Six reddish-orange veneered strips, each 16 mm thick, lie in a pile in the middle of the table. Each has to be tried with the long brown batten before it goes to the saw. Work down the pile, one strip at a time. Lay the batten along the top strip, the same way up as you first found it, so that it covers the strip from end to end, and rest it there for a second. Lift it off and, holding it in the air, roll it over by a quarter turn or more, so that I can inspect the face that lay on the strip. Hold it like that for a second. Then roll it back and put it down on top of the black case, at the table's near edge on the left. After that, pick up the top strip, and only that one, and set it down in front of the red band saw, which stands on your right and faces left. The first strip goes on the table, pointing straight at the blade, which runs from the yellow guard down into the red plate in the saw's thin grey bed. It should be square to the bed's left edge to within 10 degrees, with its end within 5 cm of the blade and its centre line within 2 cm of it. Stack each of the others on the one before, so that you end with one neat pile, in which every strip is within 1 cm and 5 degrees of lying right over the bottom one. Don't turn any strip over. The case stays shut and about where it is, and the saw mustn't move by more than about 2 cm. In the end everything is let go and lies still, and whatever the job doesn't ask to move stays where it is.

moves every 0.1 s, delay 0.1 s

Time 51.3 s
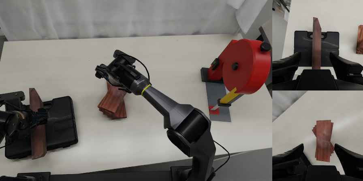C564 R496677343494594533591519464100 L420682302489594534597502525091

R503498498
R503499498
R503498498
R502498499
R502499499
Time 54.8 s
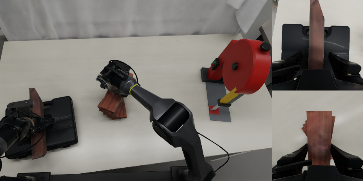C564 R498697343508597522592501462070 L420700303490594534597501526085

R500500500500500500481
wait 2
R500493500501500501490
R500485501
R515473498503503503490
R529462496505507504490
R553470493503519503490
R571485490501530501490
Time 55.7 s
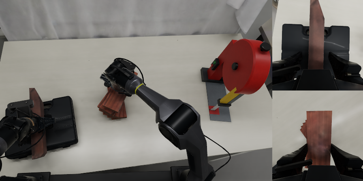C564 R504691342509597522591502458070 L420700303490594534597501526085

R582500489499537500490
R585506488498540499490
R583507488500541500490
R582506488502541501490
R582507488503540501490
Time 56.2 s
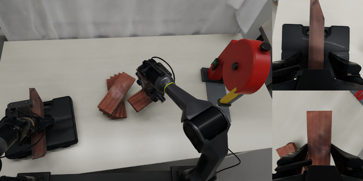C564 R539693338520597511557497418070 L420700303490594534597501526085

R582508489503540500490
R581511488503539500490
R579513488503538500490
R564524490503527500490
R549534492503517499490
